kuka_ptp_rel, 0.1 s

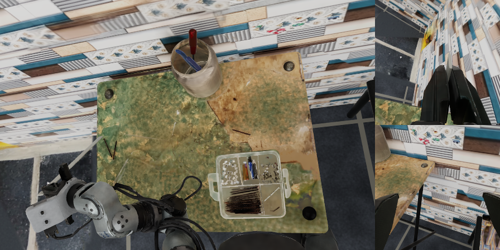R joints -8 -21 -57 -34 7 53 79, 243 -274 192, 87 40 -28, 40 -92 -6, 82. L joints -56 28 62 -33 -42 59 75, 189 464 280, 16 94 -30, 81 5 58, 2. Camera 147 -5 870, 25 24 -94, -2 -97 -25

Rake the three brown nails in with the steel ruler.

L: PTP_REL {A1 0.39, A2 1.03, A3 -0.17, A4 0.38, A5 -1.27, A6 1.82, A7 -0.88}
L: GRIP(0.0)
